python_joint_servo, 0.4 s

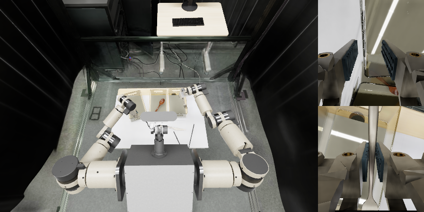R joints 24 102 77 -20 1 63 2, 651 -195 131, 44 1 -90, 23 -97 10, 9. L joints -23 108 -53 -46 -34 98 -150, 495 184 101, 9 -19 -98, 96 29 4, 31. Camera -92 -6 1303, 48 1 -87, 0 -100 -1
right.servo_j([0.412, 1.772, 1.351, -0.346, 0.012, 1.092, 0.039])
right.gripper.move(0.009)
left.servo_j([-0.402, 1.890, -0.921, -0.811, -0.590, 1.708, -2.610])
left.gripper.move(0.031)

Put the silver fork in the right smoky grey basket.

right.servo_j([0.295, 1.698, 1.146, -0.596, 0.277, 1.133, -0.198])
right.gripper.move(0.000)
left.gripper.move(0.032)
